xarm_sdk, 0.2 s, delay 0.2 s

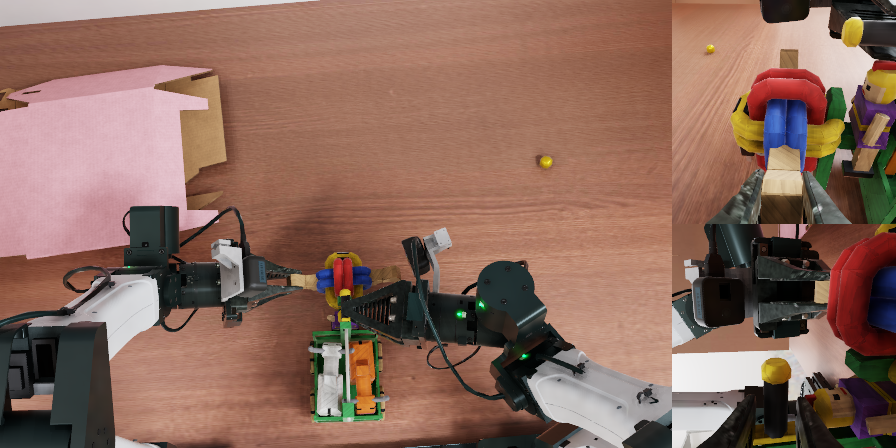R 189 -2 159, 19 97 -16, -2 -16 -99, 19. L 242 75 113, 3 -97 -24, -100 -3 -1, 16. Camera 38 20 909, 33 -1 -94, -7 -100 -1
right.set_servo_cartesian([189.0, -1.7, 158.6, -99.4, -0.7, -10.7])
right.set_gripper_position(167)
left.set_servo_cartesian([241.6, 75.2, 112.6, -178.2, -76.2, -89.8])
left.set_gripper_position(138)

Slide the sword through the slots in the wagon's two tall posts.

right.set_servo_cartesian([194.8, -37.4, 173.1, -101.2, -0.7, -12.3])
right.set_gripper_position(443)
left.set_servo_cartesian([239.6, 81.4, 116.3, -177.3, -76.2, -91.2])
left.set_gripper_position(440)
